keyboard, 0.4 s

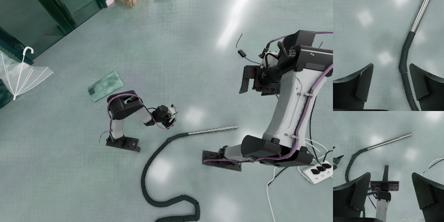R 335 474 311, 7 90 44, 98 2 -18, 87. L -56 868 339, 60 74 30, 50 -5 -87, 77. Camera 1105, -9 89 44, 100 10 0

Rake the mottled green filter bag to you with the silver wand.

L> d29 f37 s8 i1 e4 l1 x1
